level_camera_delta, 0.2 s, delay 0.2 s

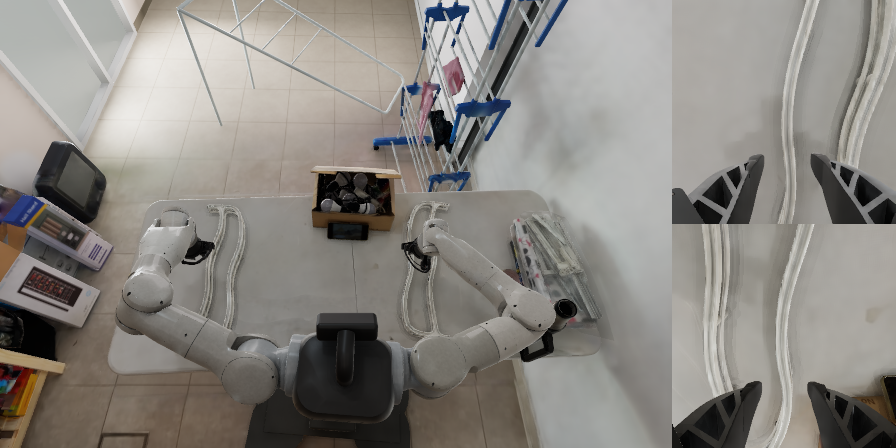R 326 1173 562, 3 97 26, -100 1 8, 36. L -464 1174 526, -1 100 5, 100 0 10, 35. Camera 1333, 2 87 50, 100 -2 0

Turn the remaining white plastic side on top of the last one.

R500500500500500500501 L501492499500500500501
